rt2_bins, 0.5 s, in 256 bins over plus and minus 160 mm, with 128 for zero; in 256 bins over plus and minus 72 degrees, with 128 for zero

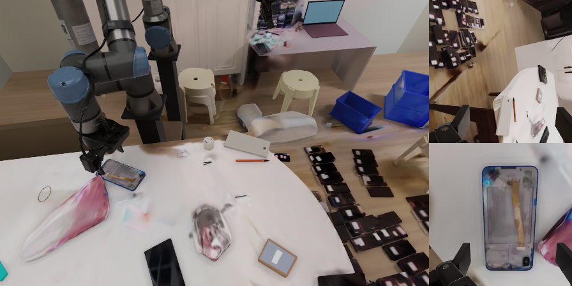R -8 -581 70, 0 0 -100, -34 -94 0, 88. L 527 -36 290, 35 -77 -54, -5 -59 81, 87. Camera 339 -1005 687, -3 65 -76, 100 5 0

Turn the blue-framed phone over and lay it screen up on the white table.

0 147 121 95 128 128 128 0 128 128 128 128 128 128 0
